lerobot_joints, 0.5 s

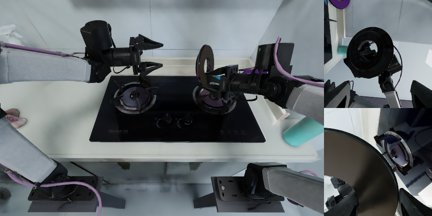R joints 3 64 41 -13 -41 85, 308 -174 207, 57 69 -44, -54 -9 -84, 43. L joints -23 99 60 36 61 -93, 351 -6 276, 10 -99 -2, 11 -1 99, 63. Camera -63 -15 544, 60 0 -80, 0 -100 0
{"right_j1.pos": 2.9, "right_j2.pos": 64.2, "right_j3.pos": 40.5, "right_j4.pos": -12.8, "right_j5.pos": -41.3, "right_j6.pos": 85.0, "right_grip.pos": 48, "left_j1.pos": -22.8, "left_j2.pos": 98.5, "left_j3.pos": 59.5, "left_j4.pos": 36.0, "left_j5.pos": 61.3, "left_j6.pos": -93.2, "left_grip.pos": 71}

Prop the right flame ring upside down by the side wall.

{"right_j1.pos": -2.7, "right_j2.pos": 63.5, "right_j3.pos": 51.0, "right_j4.pos": -38.1, "right_j5.pos": -21.9, "right_j6.pos": 72.6, "right_grip.pos": 0, "left_j1.pos": -14.5, "left_j2.pos": 86.4, "left_j3.pos": 69.3, "left_j4.pos": -29.2, "left_j5.pos": 63.2, "left_j6.pos": -41.4, "left_grip.pos": 71}
